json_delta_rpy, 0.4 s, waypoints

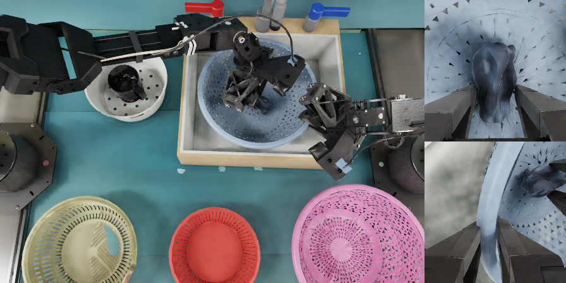R 92 -199 93, 29 42 -86, 48 72 51, 7. L 157 -102 49, -21 -32 -92, -84 54 1, 32. Camera -129 3 677, 28 0 -96, 0 -100 0

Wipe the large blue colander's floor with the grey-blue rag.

{"right": {"position": {"x": -1.1, "y": -0.4, "z": -2.0}, "rotation": {"roll": -0.8, "pitch": 0.2, "yaw": 0.5}, "grip": 0.00}, "left": {"position": {"x": -0.8, "y": 28.6, "z": -3.1}, "rotation": {"roll": 9.8, "pitch": 0.5, "yaw": -0.1}, "grip": 0.00}}
